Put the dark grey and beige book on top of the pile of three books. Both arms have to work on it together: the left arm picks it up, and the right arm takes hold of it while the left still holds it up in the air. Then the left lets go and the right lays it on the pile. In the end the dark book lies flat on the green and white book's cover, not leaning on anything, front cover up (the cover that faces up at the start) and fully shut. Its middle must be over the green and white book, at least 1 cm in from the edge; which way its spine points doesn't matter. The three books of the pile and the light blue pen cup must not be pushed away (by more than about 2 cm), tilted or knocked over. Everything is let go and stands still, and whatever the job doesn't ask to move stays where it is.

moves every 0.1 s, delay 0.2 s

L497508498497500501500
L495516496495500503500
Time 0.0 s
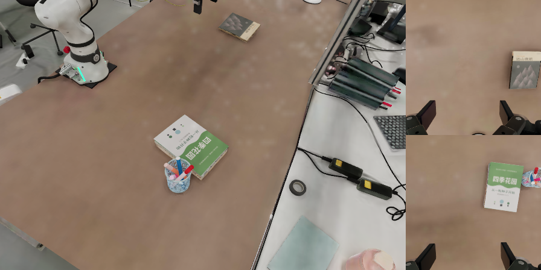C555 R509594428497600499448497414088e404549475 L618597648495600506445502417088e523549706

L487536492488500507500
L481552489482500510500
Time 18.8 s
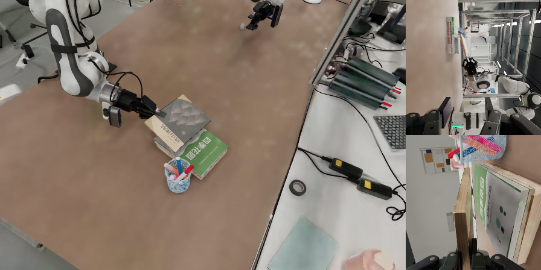C555 R477681398594522474481597515013e400554453 L569667545441500420500400500051e555589674

R502501501
hold
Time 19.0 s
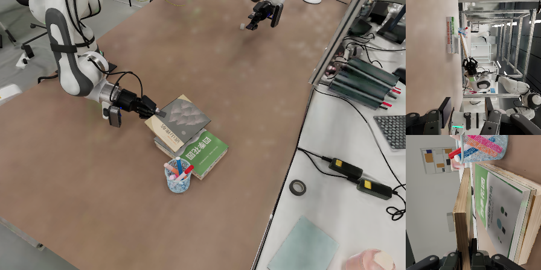C555 R477681398594522474481597515013e400554453 L569667545441500420500400500051e555589674

hold
hold
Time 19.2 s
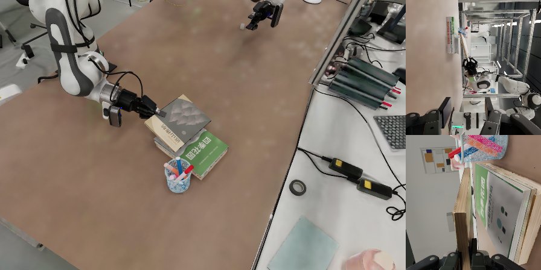C555 R478681398594522474481597515013e400554453 L569667545441500420500400500051e555590674

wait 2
R500508501
R501515503
R501521504
R502526504
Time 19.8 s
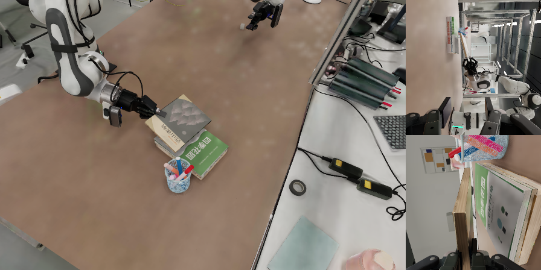C555 R478682398594523474481597515013e400555453 L569668545441500420500400500051e555590674

R503523502
R503520500
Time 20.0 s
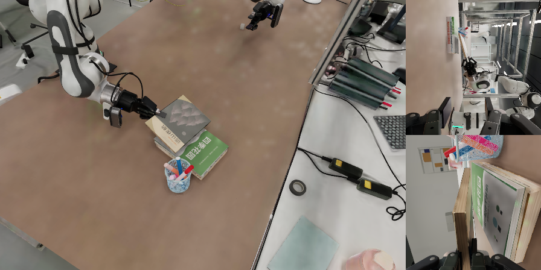C555 R478685399594524475480597517013e401556451 L569668545441500420500400500051e555590674

R502514498498500498540
R502509498498501498540
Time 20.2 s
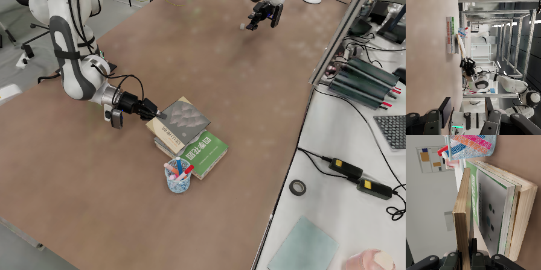C555 R478688400594524476480596517013e403557449 L569668545441500420500400500051e555590674

R501511498498501498540
R500515499497501499540
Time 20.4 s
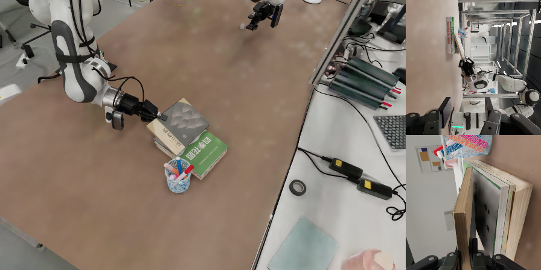C555 R478689400594523476480596518024e404558447 L569667545441500420500400500051e555590674

R500518499497501499532
R499520499498501500523
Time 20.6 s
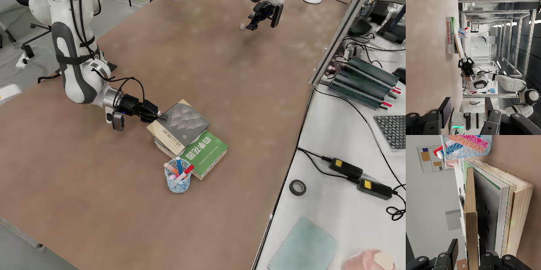C555 R478689400594523476481597517041e404559446 L569667545441500420500400500051e555590674

R499520498498501500515
R498518498498501500506
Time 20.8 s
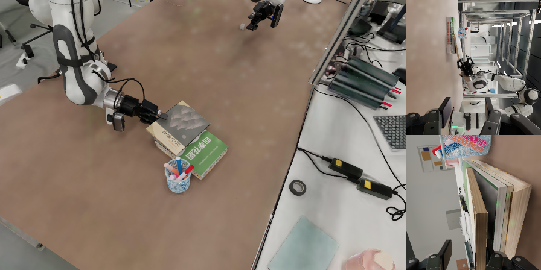C555 R479691400595523477481597517059e405560445 L569668545441500420500400500051e555590674

R498514499
R499511499497502500500
